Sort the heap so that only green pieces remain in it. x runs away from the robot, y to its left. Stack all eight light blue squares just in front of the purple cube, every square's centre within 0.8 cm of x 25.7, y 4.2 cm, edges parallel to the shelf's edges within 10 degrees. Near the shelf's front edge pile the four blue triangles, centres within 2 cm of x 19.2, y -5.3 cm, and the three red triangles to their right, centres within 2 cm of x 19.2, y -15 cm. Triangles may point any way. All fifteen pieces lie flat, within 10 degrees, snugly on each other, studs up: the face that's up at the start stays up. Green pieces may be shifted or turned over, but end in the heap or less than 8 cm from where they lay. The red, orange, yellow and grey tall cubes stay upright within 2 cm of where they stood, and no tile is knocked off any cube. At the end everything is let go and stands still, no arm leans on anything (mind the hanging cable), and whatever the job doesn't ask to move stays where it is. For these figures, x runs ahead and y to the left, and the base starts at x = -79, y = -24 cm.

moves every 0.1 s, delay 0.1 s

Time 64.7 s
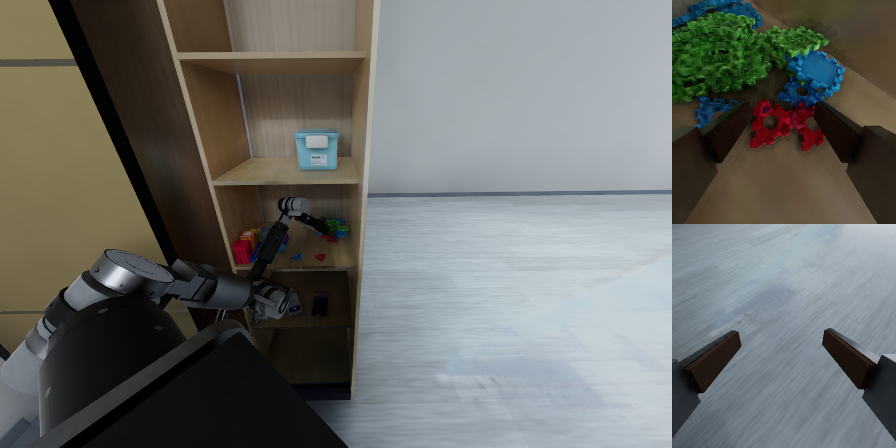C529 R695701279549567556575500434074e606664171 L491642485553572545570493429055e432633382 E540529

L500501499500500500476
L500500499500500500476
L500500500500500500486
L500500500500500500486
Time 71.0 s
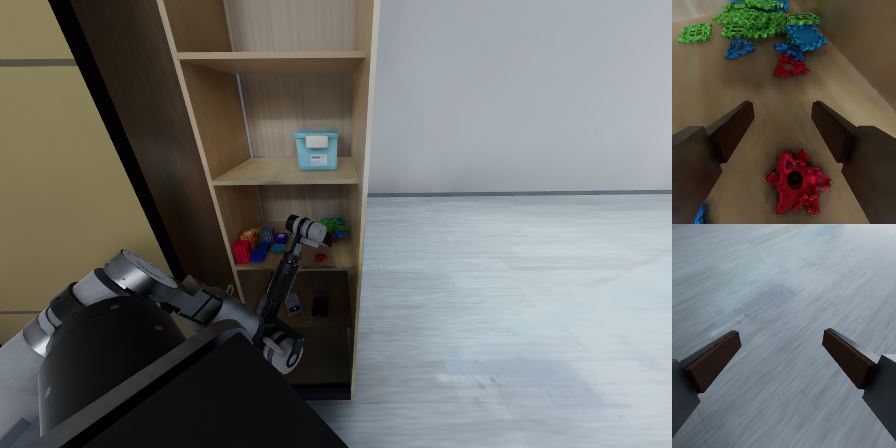C529 R695701279549567556575500434074e606664171 L485637461527569567593500463051e446648357 E540529

L495498547503502499500
L495498547503502499500
L495500547503503499500
L495501541503502499500
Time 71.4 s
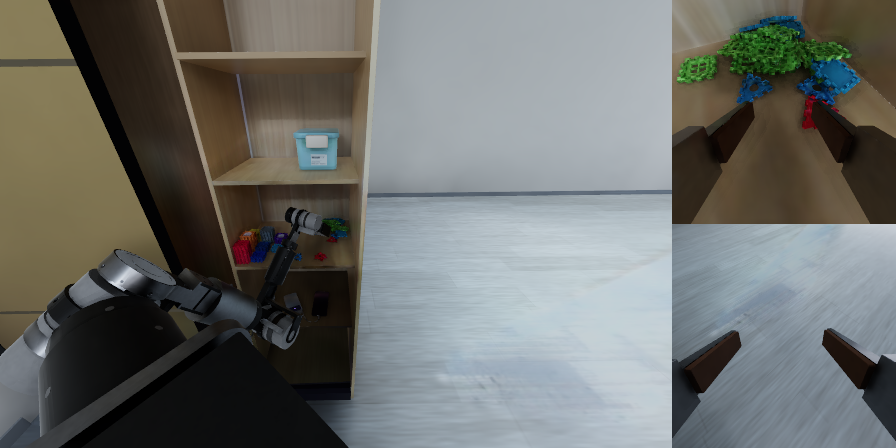C529 R695701279549567556575500434074e606664171 L484638482531566569591500459051e442643368 E540529

L496503535502502499500
L498502523
L498500514
L499499507
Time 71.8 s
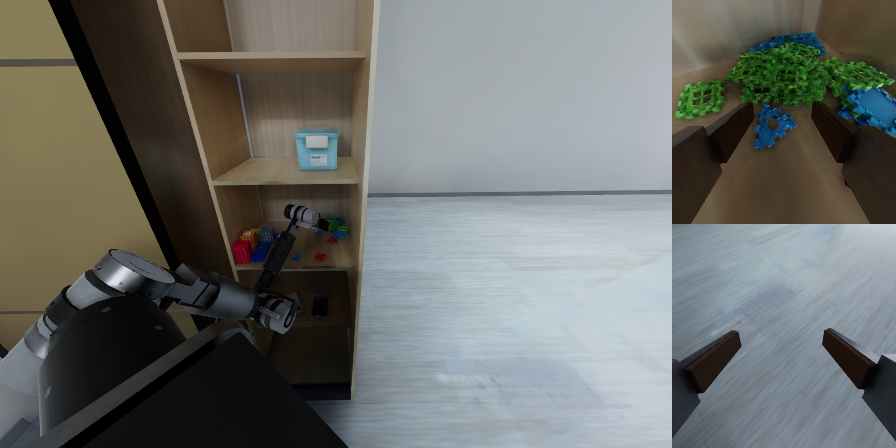C529 R695701279549567556575500434074e606664171 L483639495533564570590500456051e438638375 E540529

hold
hold
hold
L500502500
L500505500
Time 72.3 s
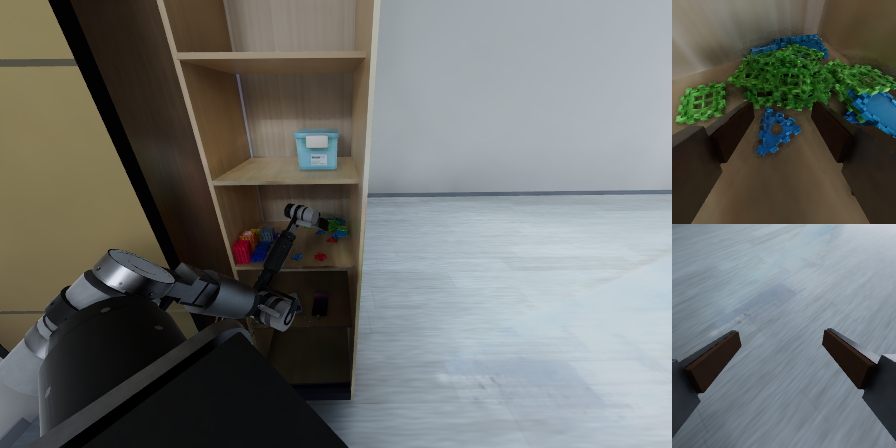C529 R695701279549567556575500434074e606664171 L482639496533564570590500456051e438637375 E540529

L500506500
L500506500
L500506500
L500505499
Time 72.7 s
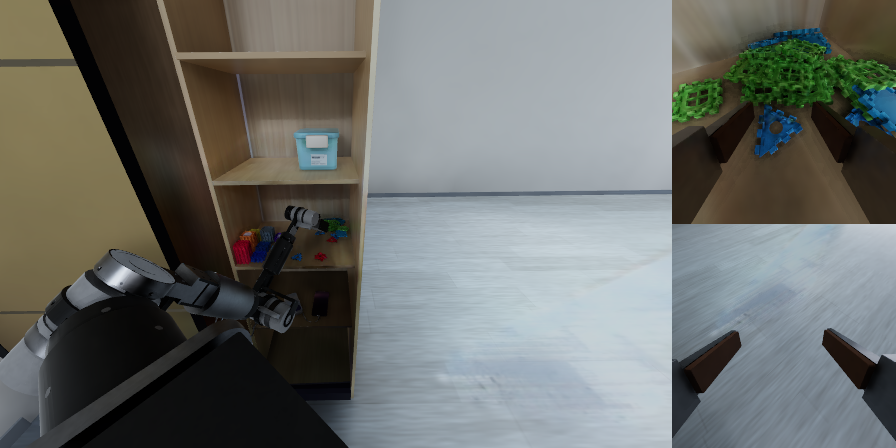C529 R695701279549567556575500434074e606664171 L482641496534563570590500456051e437638375 E540529

L500503499
L500503500
L500502500
L500501500
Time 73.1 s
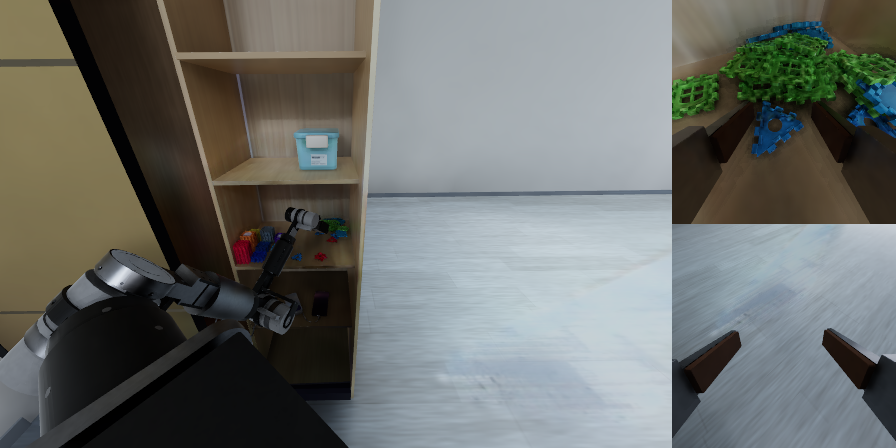C529 R695701279549567556575500434074e606664171 L482642496534563570590500456051e437639374 E540529

L500501500501500500475
L500500500501500500475
L499500499500500500490
L499500500500500500490
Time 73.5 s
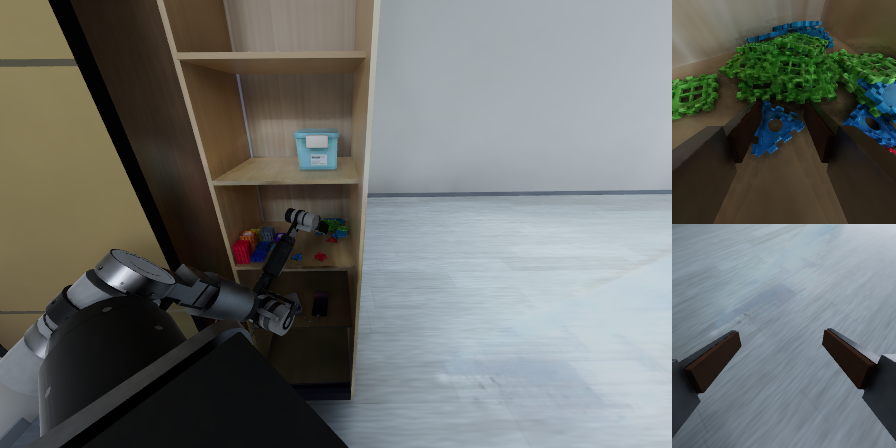C529 R695701279549567556575500434074e606664171 L482643496534563570590501456037e437639374 E540529

L500500500500500500490
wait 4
L500497500
L500494500
L500492500
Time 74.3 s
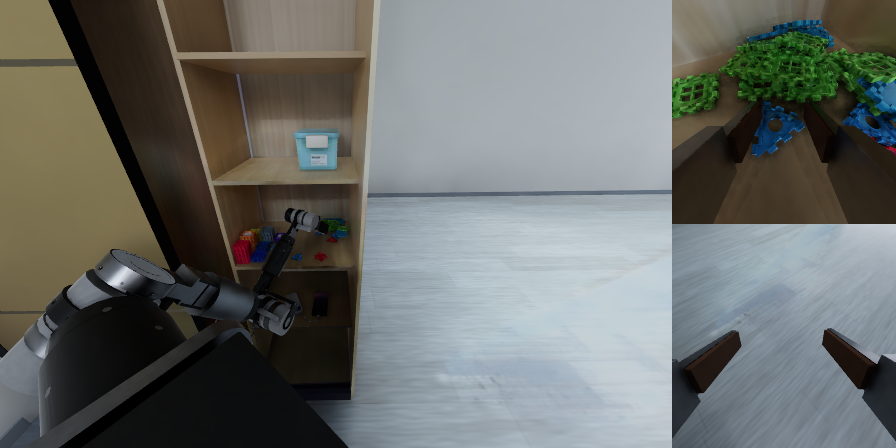C529 R695701279549567556575500434074e606664171 L482642496533563570590501456037e437639374 E540529

L500492500
L497489491500503499490
L493486482500506499490
L489487474500508500490
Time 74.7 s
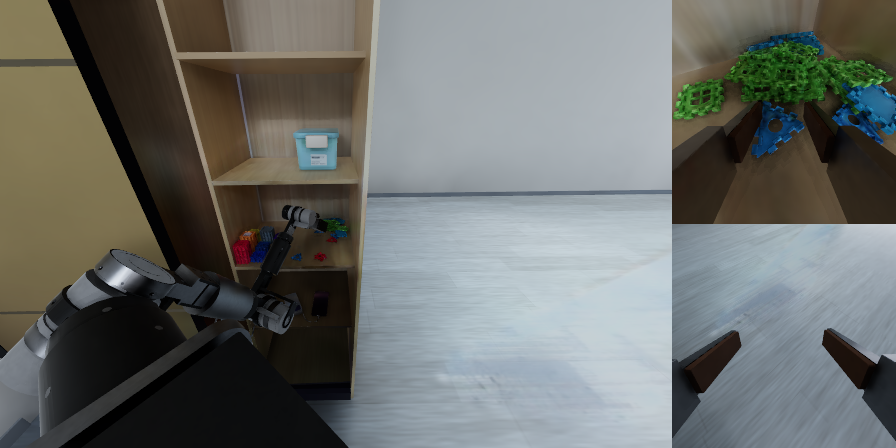C529 R695701279549567556575500434074e606664171 L481638493536563569588500453037e436639374 E540529

L487489468501510500490
L487491470501510500490
L489492475500508500490
L492494483500506500490
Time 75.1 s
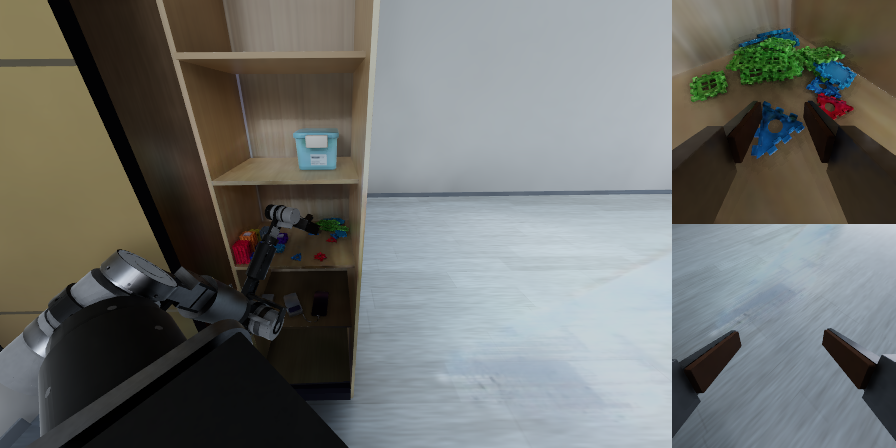C529 R695701279549567556575500434074e606664171 L476634480546563563581500441037e428643371 E540529

L495497490500503500490
L498498495
hold
hold
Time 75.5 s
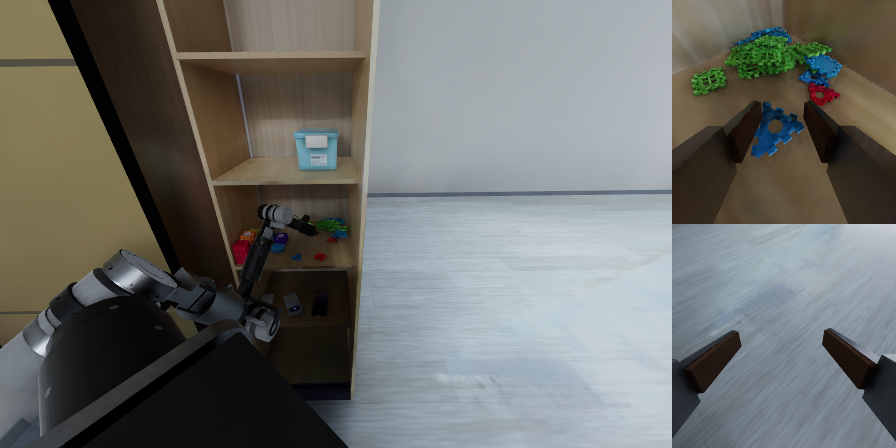C529 R695701279549567556575500434074e606664171 L475633476549563561578500438037e425644371 E540529

hold
L498500495500502500490
L495501489500504500490
L490505475499508500490
L485507463499512499490
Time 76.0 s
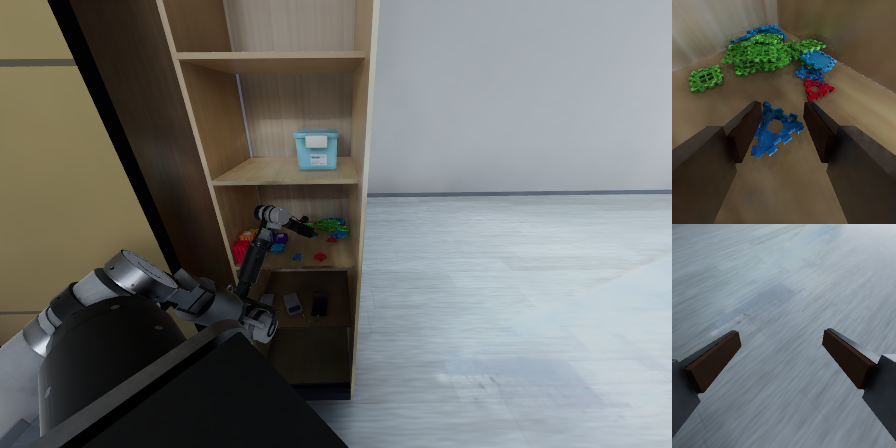C529 R695701279549567556575500434074e606664171 L473633471552563558575499434037e422645369 E540529

L482508458498514499490
L482509457498515499490
L484507462499513499490
L485506466499511500490
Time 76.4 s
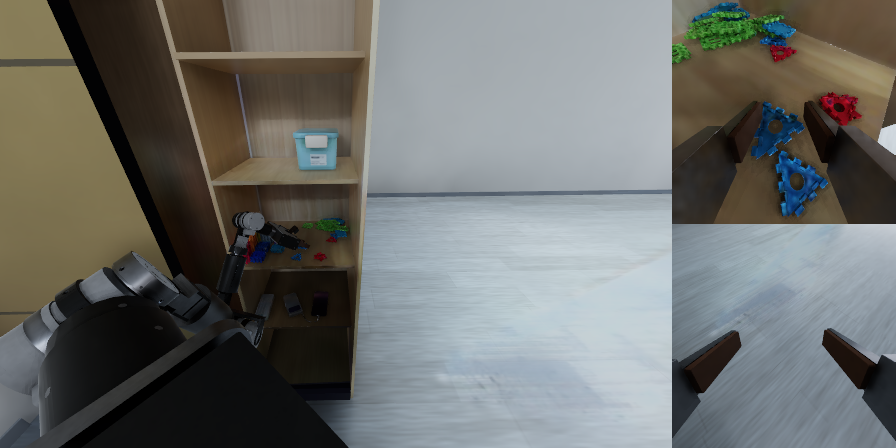C529 R695701280549567556575500434074e606664171 L466637453564563543559496419037e411650363 E540529

L490504476499507500490
L494503487499504500490e502503495
L497505494e507502496
L500506500
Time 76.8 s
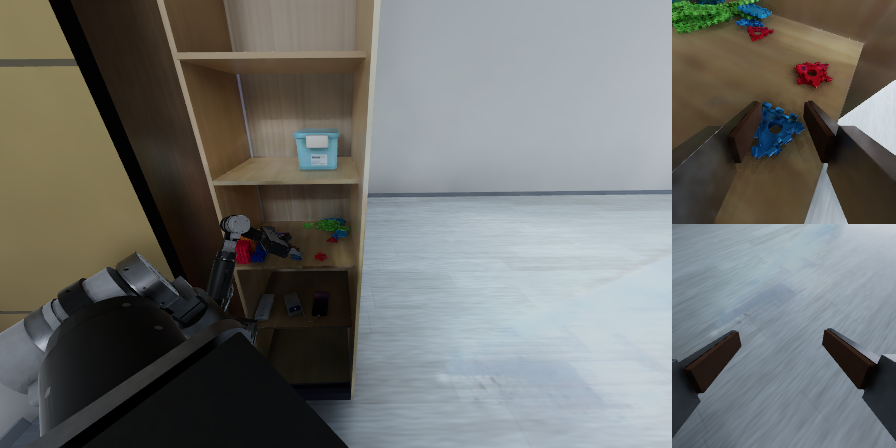C529 R695701279549567556575500434074e606664171 L462639444568564536550495414037e407652359 E540529

L500505500
L500503500
hold
Le505501498
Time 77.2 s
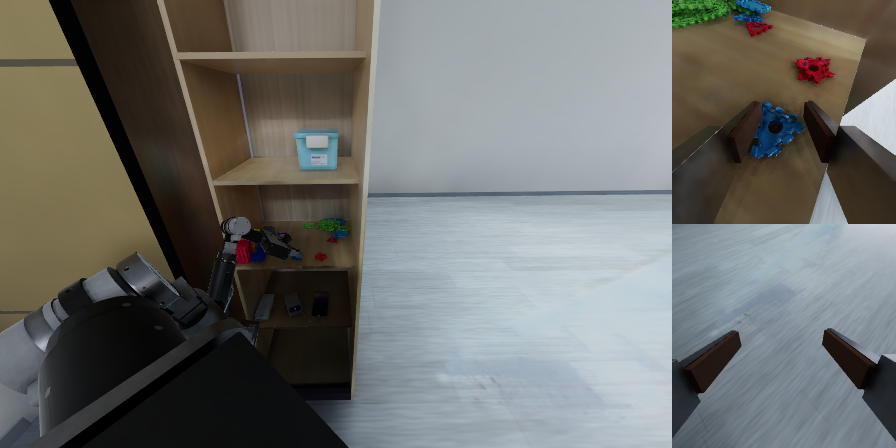C529 R695701279549567556575500434074e606664171 L462641444568564536550495414037e408653358 E540529

Le505501499
hold
hold
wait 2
L500500500500500500514
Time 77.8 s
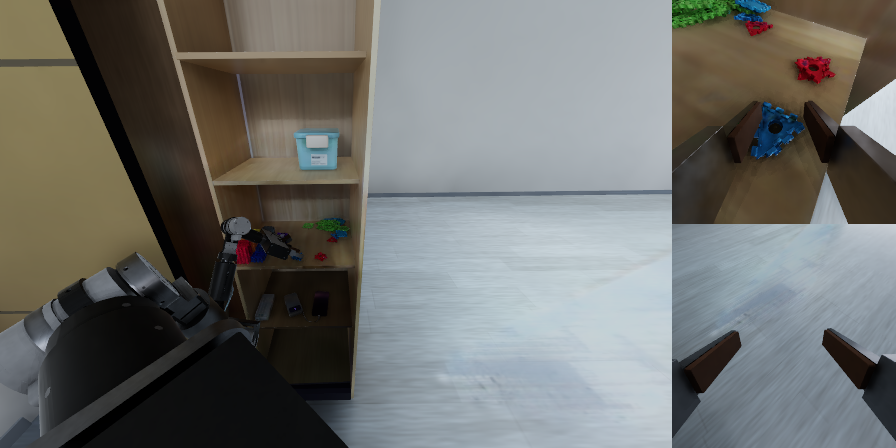C529 R695701279549567556575500434074e606664171 L462641444568564536550495414037e409653358 E540529

L500500500500500500505
hold
hold
hold
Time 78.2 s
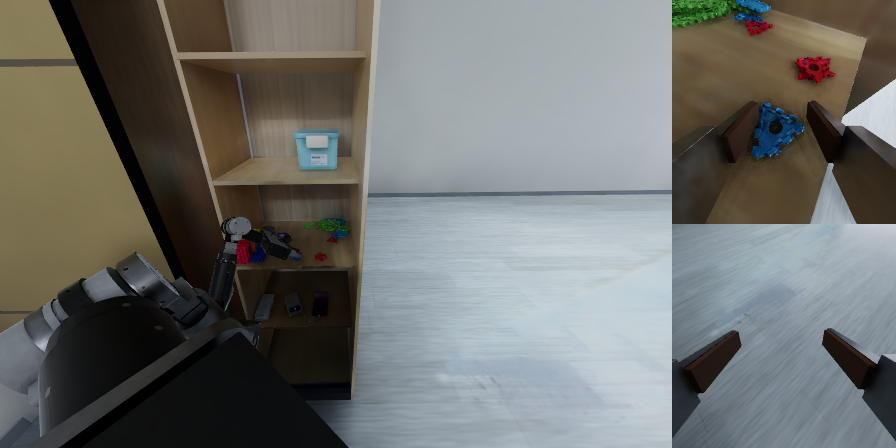C529 R695701279549567556575500434074e606664171 L462641444568564536550495414042e409653358 E540529

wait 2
L500496500
L500492500
L500491500
L501492500
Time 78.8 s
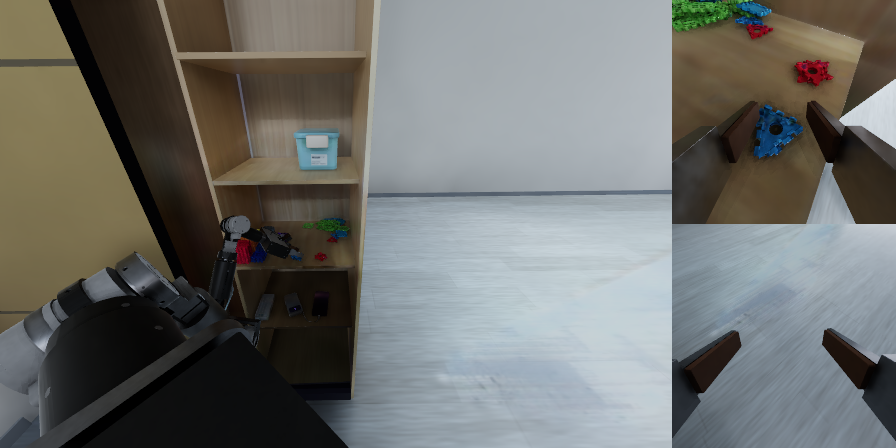C529 R695701279549567556575500434074e606664171 L462639444568564536550495414042e410652359 E540529

L513494512501495500500e519497505
L525495524501491500500e531497506
L533497528501490500506
L535499530501490500506
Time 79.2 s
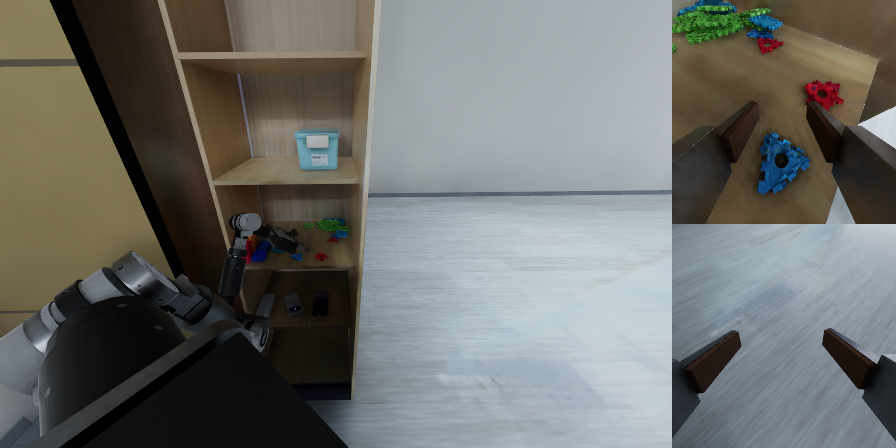C529 R695701279549567556575500434074e606664171 L469637451564564543558496419043e418651362 E540529

L536500529501490500506
L536499531501489501500
L537499530501490501505
L536499531501489501500
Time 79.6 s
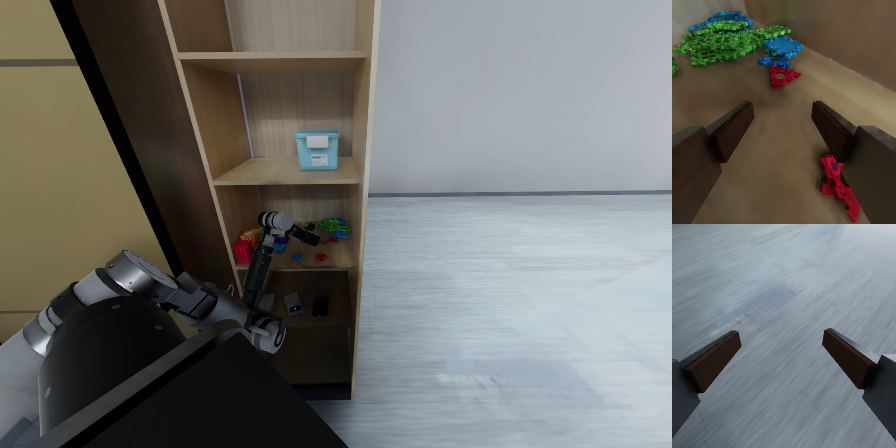C529 R695701279549567556575500434074e606664171 L484637465555563554571498430052e432648364 E540529

L531500526501490500500
L527500522501492500500
L518503514500495500500
L509503506
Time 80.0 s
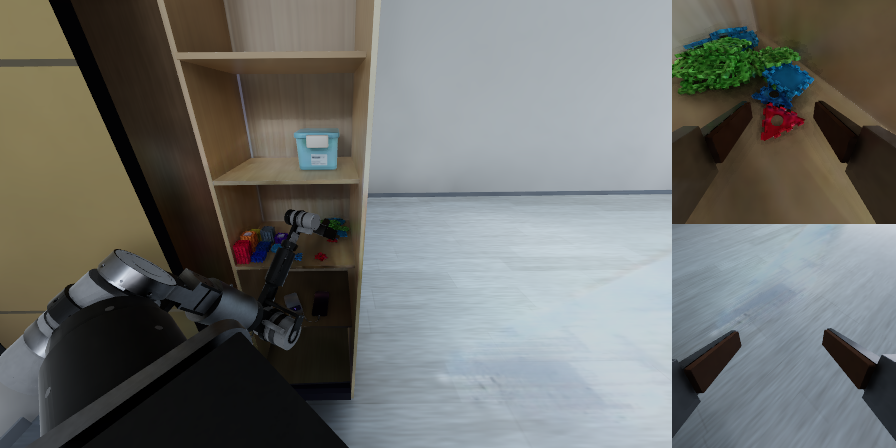C529 R695701279550567556575500434074e606664171 L498638477546563562580500440055e444643366 E540529

L504502503
hold
hold
hold
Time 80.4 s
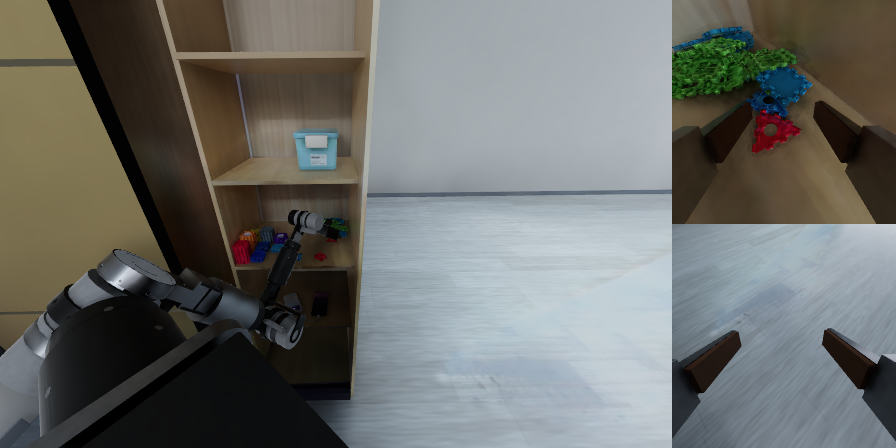C529 R695701279549567556575500434074e606664171 L498639477546563562580500441055e445643366 E540529

L499502500
L498505500500499500500
L498506499
L498506499
L499505500
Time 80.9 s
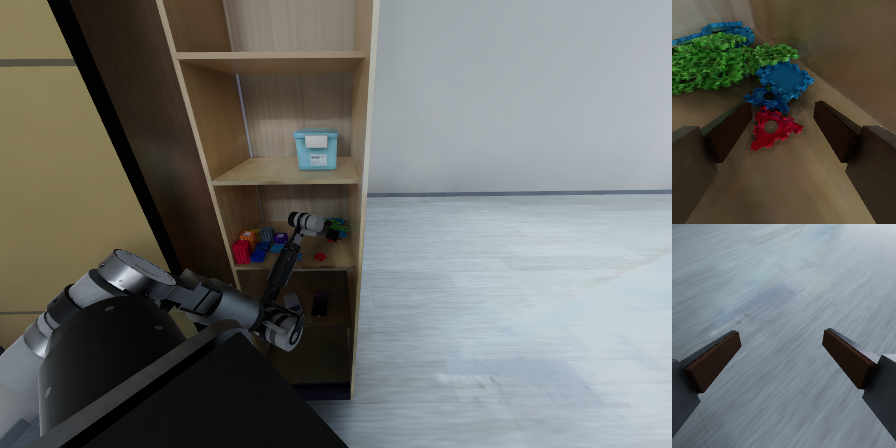C529 R695701279549567556575500434074e606664171 L498641477546563563581500441055e445644365 E540529

L500505500
L500504500
L500503500
L500502500
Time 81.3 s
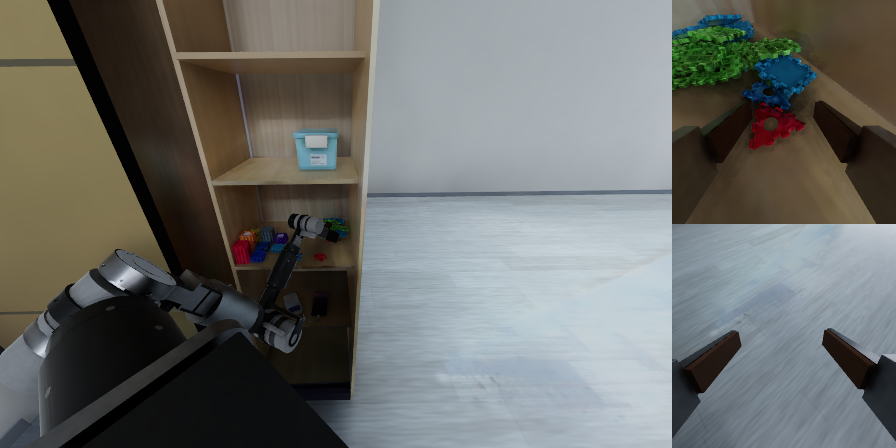C529 R695701279549567556575500434074e606664171 L498642477546563563581500441055e444644364 E540529

L499502500
L499501500500500501477
L500500499500500501477
L500500499500500500486
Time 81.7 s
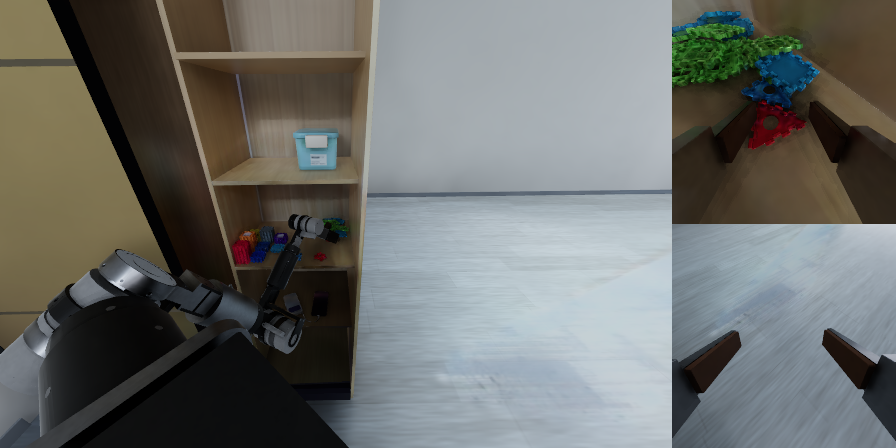C529 R695701279549567556575500434074e606664171 L497643477545563563581500441046e444645364 E540529

L500500500500500500486
L500500500500500500486
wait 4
L496499498
L492498495
L494495497
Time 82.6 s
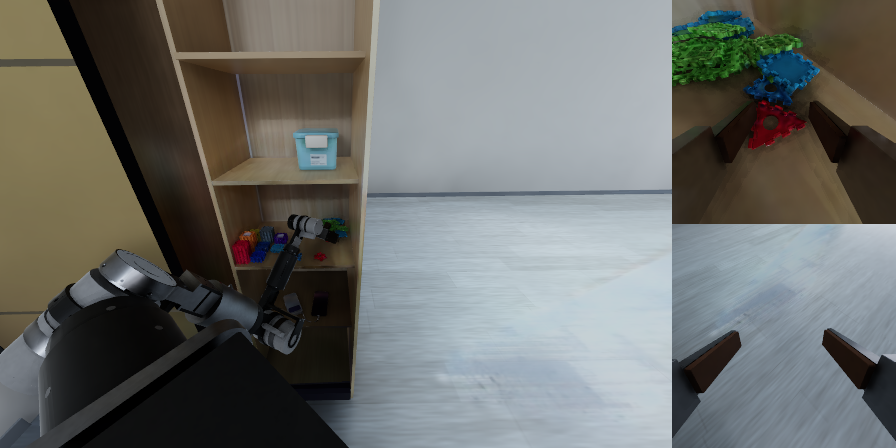C529 R695701279549567556575500434074e606664171 L496643476545563563581500441046e444645364 E540529

L499493500
L500491500
L500490499
L494488483500492500490
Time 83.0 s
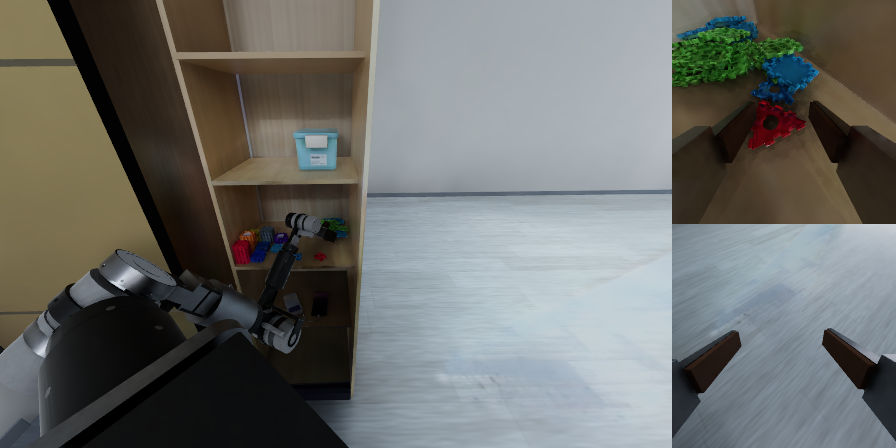C529 R695701279549567556575500434074e606664171 L495640476545563563581500441046e444645363 E540529

L489485467500485500490
L491487464500486499490
L491489467500486499490
L494492476500490500490
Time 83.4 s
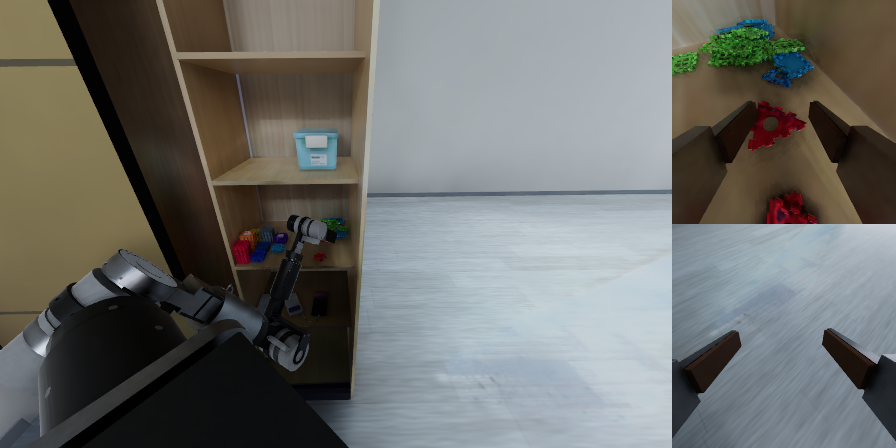C529 R695701279549567556575500434074e606664171 L490634463532563571591500459046e451648355 E540529

L498495486500495500490
L499498494
hold
hold
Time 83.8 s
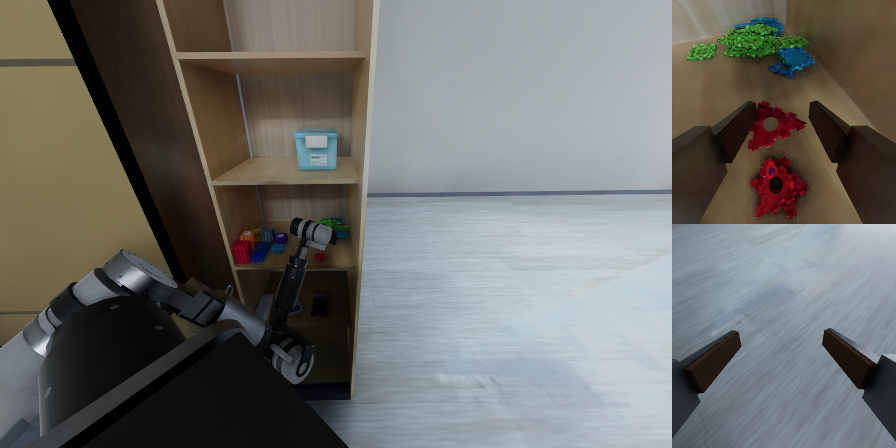C529 R695701279549567556575500434074e606664171 L489633458526563573594500466046e456649349 E540529

hold
L498501495500498499490
L497503489500495500490
L494508479500491500490
L491512471500488500490e499513472
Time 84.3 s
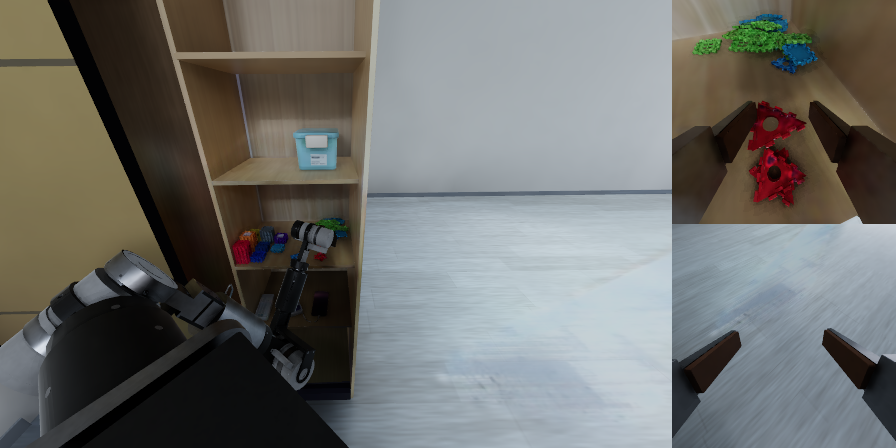C529 R695701279549567556575500434074e606664171 L488634454522563574596500472046e456650345 E540529

L494510477499491500490e492511483
L497506487500495500490
L499506494
L500508498e486505503
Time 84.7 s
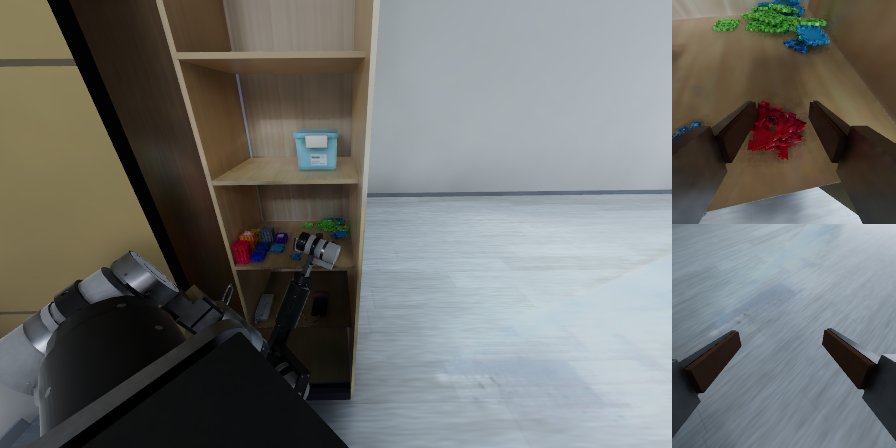C529 R695701279549567556575500434074e606664171 L485638446513563576599500483046e455654338 E540529

L500506500e483504508
L499504501
hold
hold
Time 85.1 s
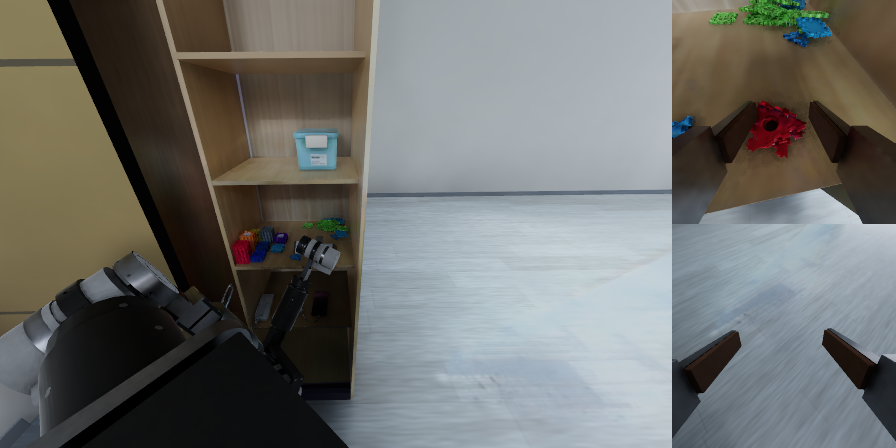C529 R695701279549567556575500434074e606664171 L485640446513563576599500483046e451656338 E540529

hold
hold
L500499500500500500514
L500499500500500500505
hold
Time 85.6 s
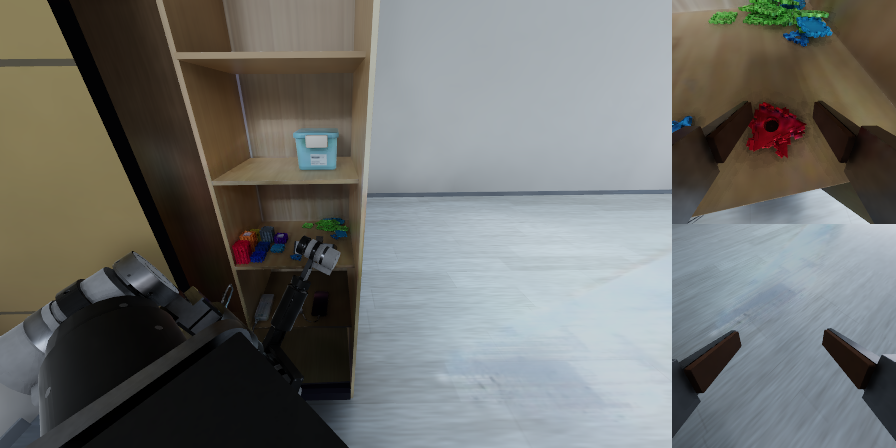C529 R695701279549567556575500434074e606664171 L485640446513563576599500483053e451656338 E540529

hold
hold
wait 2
L500496500
L500492500
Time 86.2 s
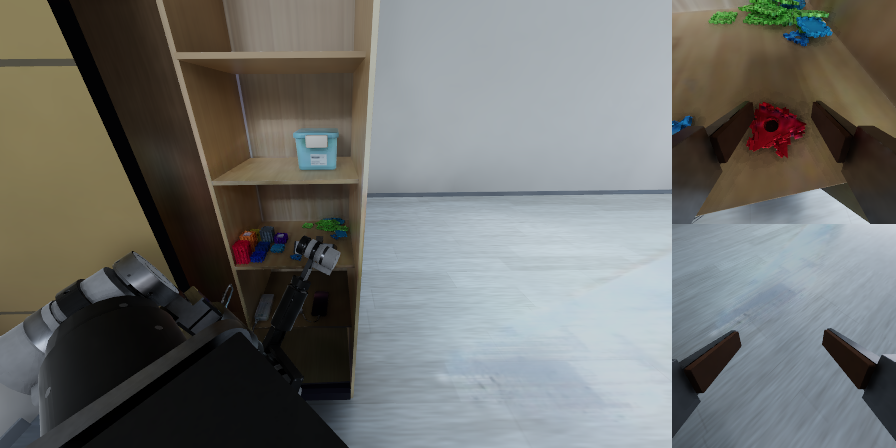C529 R695701279549567556575500434074e606664171 L485640446513563576599500483051e451656339 E540529

L501490500
L501491501500501500500e494497513
L507492516500512502500e481496528
L512493530501522503500
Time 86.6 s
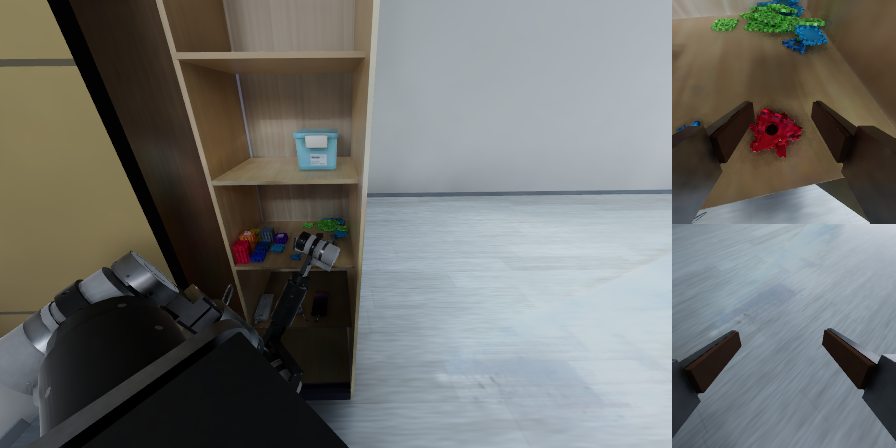C529 R695701279549567556575500434074e606664171 L486637447516564575598500479051e449654344 E540529

L514494535502524503500
L515495537502526503500
L514495538502526503505
L513495538503526503505
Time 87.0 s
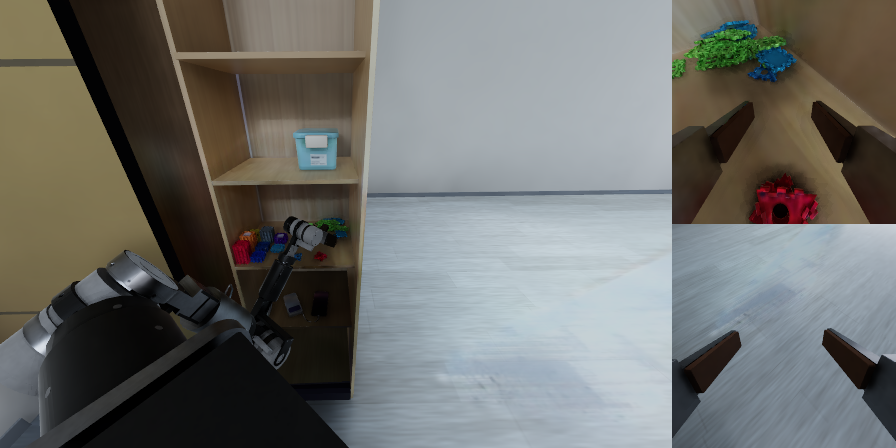C529 R695701279549567556575500434074e606664171 L494635462542563565582505443052e436648362 E540529

L513495538503526503500
L513495537503526503500
L512496533503523502500
L509497530502519501500
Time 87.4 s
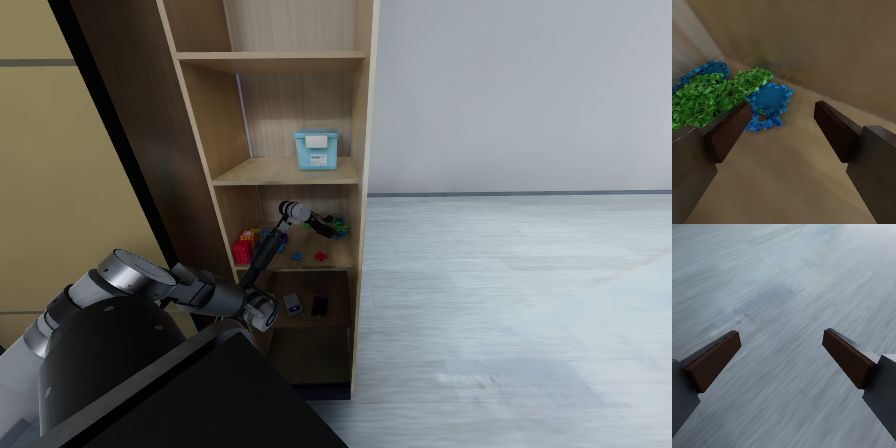C529 R695701279549567556575500434074e606664171 L501634478563563546551511415055e424636380 E540529

L506500519501513501500
L503501511501507500500
L502502504501503500500
hold
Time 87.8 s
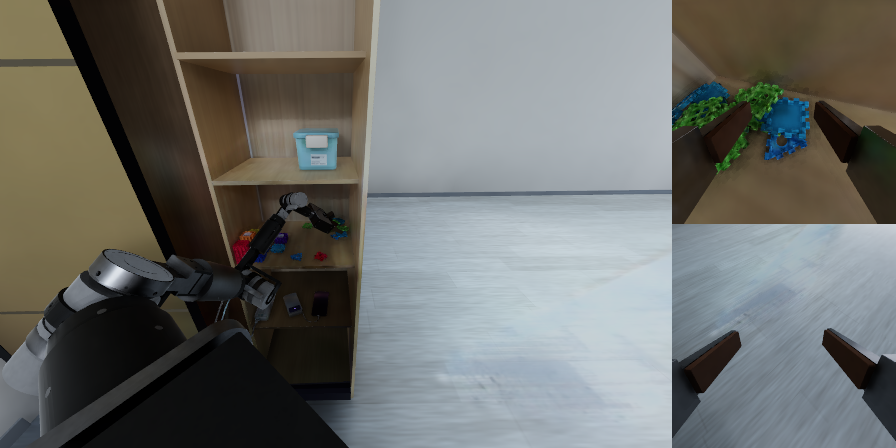C529 R695701279549567556575500434074e606664171 L504634485569562536536513408055e422626389 E540529

hold
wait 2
L501503500
L502506501
L502507500500499500500
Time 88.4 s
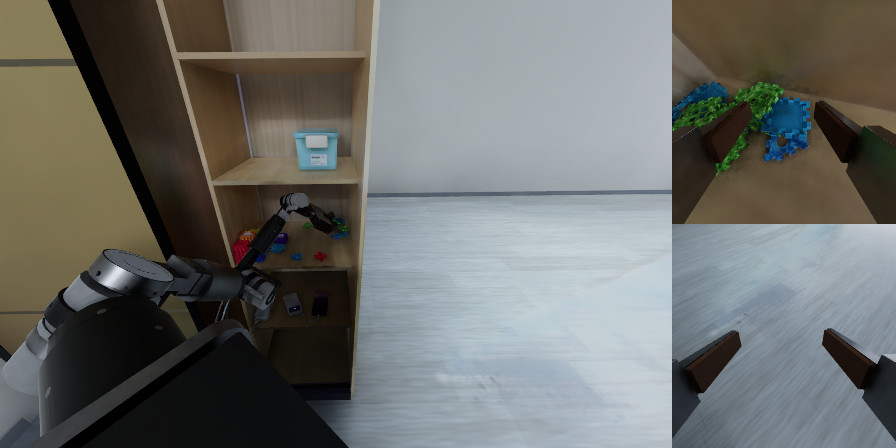C529 R695701279549567556575500434074e606664171 L504635485569562536536514408055e422626389 E540529

L501508500
L501507500
L500504500
L500503500
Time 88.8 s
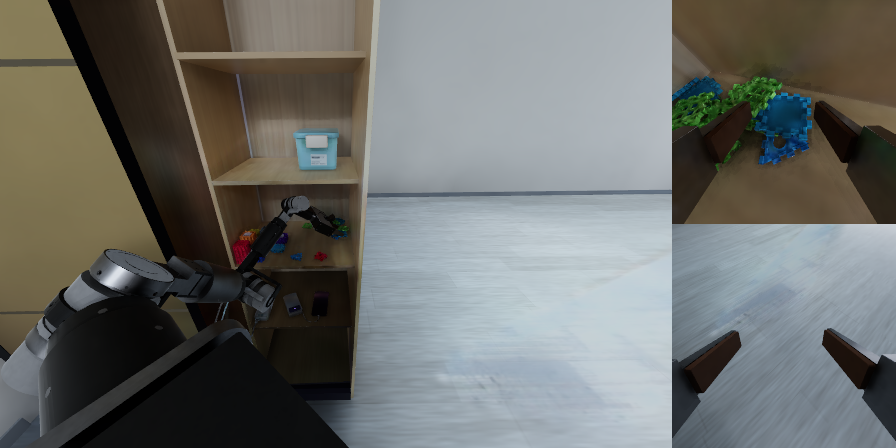C529 R695701279549567556575500434074e606664171 L504638485569562537537513408055e422627388 E540529

L500503500
hold
L500501500
L500500500500500500474
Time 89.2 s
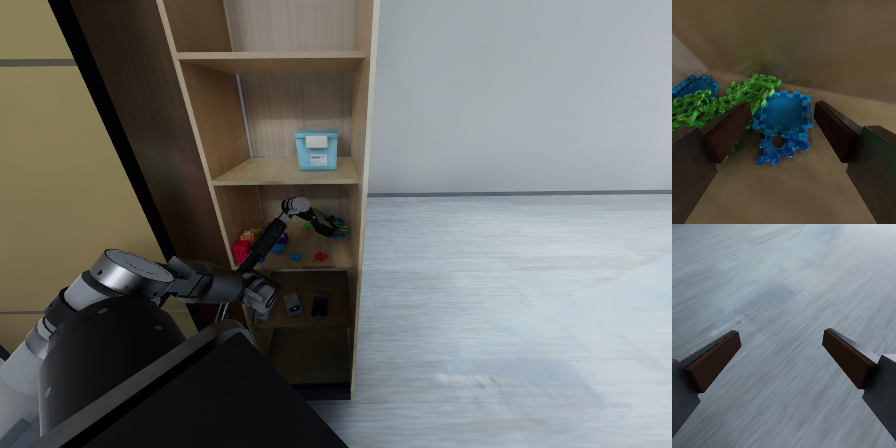C529 R695701279549567556575500434074e606664171 L505639485569562537537513408055e422628387 E540529

L500500500500500500474
L500500500500500500486
L499500500500500500486
L500500500500500500486
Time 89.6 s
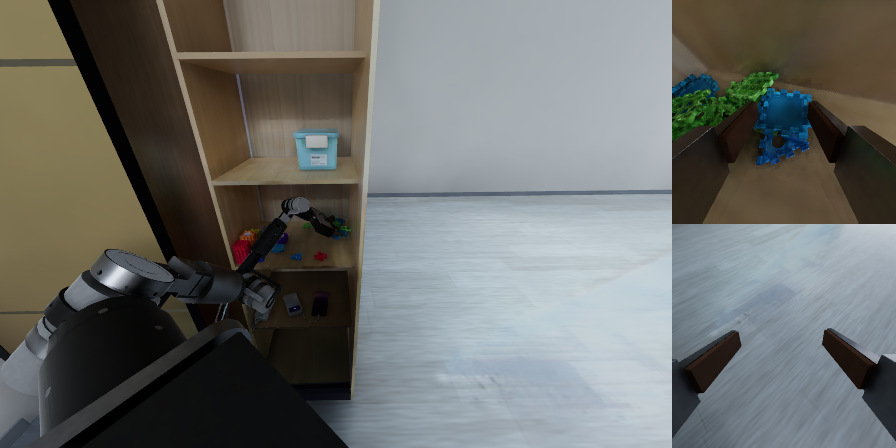C529 R695701279549567556575500434074e606664171 L505639485569562537537513408044e422628387 E540529

hold
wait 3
L496498496
L493497493
L495495496
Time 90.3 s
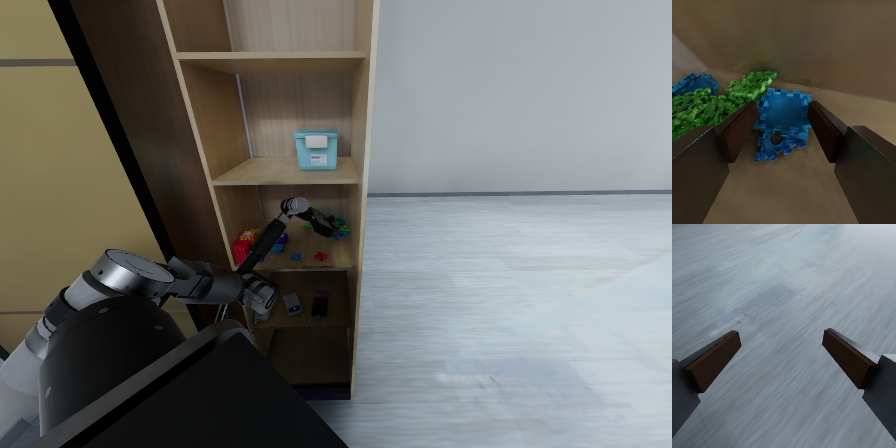C529 R695701279549567556575500434074e606664171 L503639484569562537537514408044e422628387 E540529

L499493499
L500492500
L500492500
L491489495499492500490
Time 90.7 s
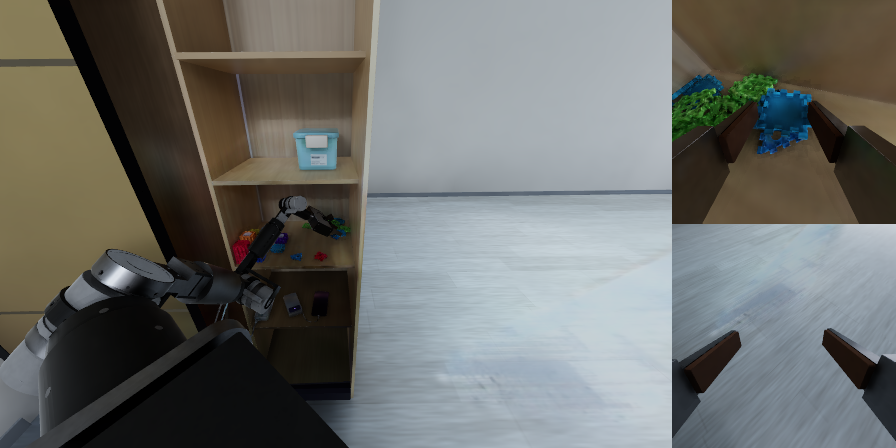C529 R695701279549567556575500434074e606664171 L503637483569563537537513408044e421629386 E540529

L481487491498484500490
L475494486498479500490
L471498483498476500490
L474500484497478500490
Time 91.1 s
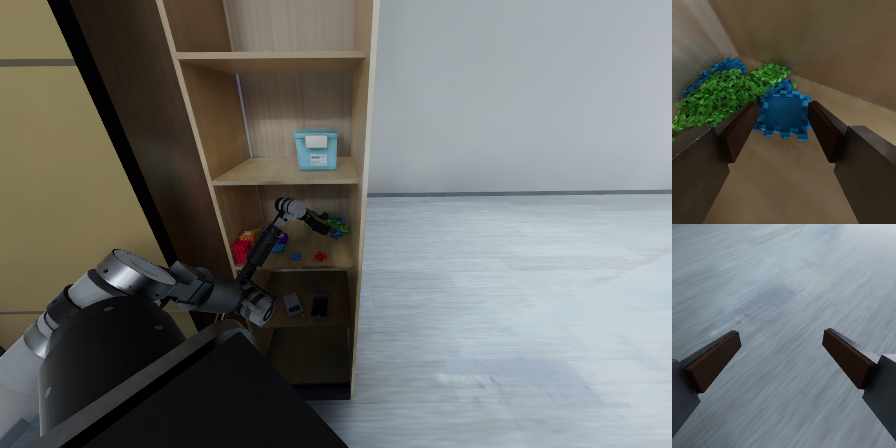C529 R695701279549567556575500434074e606664171 L493633479557564552560511421044e422636380 E540529

L477501486497481499490
L485500491499487499490
L492500495499493500490
L496499497499497500490
